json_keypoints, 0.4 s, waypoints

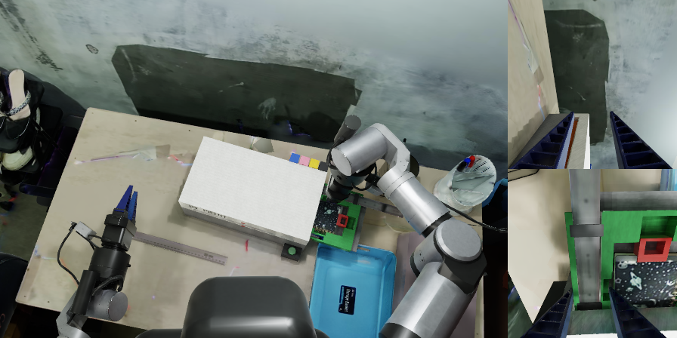R 442 -256 105, -2 0 -100, -95 31 2, 45. L 436 266 148, 99 -16 -1, 1 0 100, 46. Camera 76 -23 1221, 36 -2 -93, -2 -100 2
{"right": {"points": [444.2, -255.3, 224.8, 472.7, -265.8, 104.3, 411.3, -245.6, 105.4]}, "left": {"points": [317.7, 284.9, 148.7, 436.4, 266.2, 181.2, 436.0, 266.0, 114.9]}}

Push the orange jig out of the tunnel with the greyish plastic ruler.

{"right": {"points": [444.1, -257.1, 255.4, 474.0, -267.9, 135.4, 413.7, -247.3, 135.4]}, "left": {"points": [318.4, 284.9, 148.6, 437.1, 266.0, 180.2, 436.7, 266.0, 115.7]}}
